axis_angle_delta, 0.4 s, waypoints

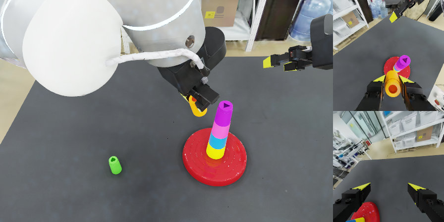R 694 -257 189, 53 53 -66, 34 -85 -40, 85. L 525 -23 230, 23 -28 -93, -78 -63 0, 29. Camera 181 30 592, 66 2 -75, 0 -100 -2

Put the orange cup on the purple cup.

left position: -2.1 -3.0 2.4; rotation: -0.69 -0.66 -0.28 2.8; gripper: 1.5
